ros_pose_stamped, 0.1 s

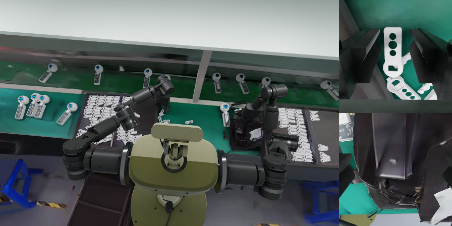R 403 -425 112, 1 0 -100, -3 -100 0, 78. L 498 97 23, 0 0 -100, -32 -95 0, 28. Camera -199 12 1249, 48 3 -88, 9 -100 2
right_pose: {position: {x: 0.4027, y: -0.4252, z: 0.1123}, orientation: {x: 1.000, y: -0.016, z: 0.006, w: 0.001}}
right_gripper: {position: 0.0776}
left_pose: {position: {x: 0.4980, y: 0.0968, z: 0.0229}, orientation: {x: 0.986, y: -0.165, z: -0.001, w: 0.001}}
left_gripper: {position: 0.0284}

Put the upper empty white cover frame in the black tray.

right_pose: {position: {x: 0.4027, y: -0.4252, z: 0.1123}, orientation: {x: 1.000, y: -0.017, z: 0.006, w: 0.002}}
left_pose: {position: {x: 0.4986, y: 0.0978, z: 0.0179}, orientation: {x: 0.986, y: -0.164, z: -0.001, w: 0.001}}
left_gripper: {position: 0.0236}
